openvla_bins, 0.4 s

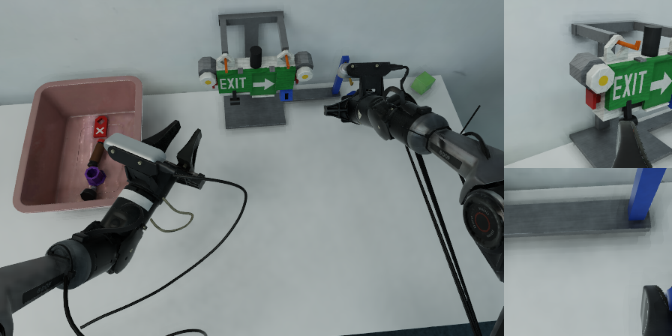R 213 -133 778, -6 -23 97, 100 -7 4, 18. L -113 -60 608, 43 -79 43, 90 38 -19, 36. Camera 703, 0 -45 -89

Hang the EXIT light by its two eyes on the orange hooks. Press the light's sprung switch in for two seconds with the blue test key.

128 122 111 129 128 128 6 128 128 128 128 128 128 93
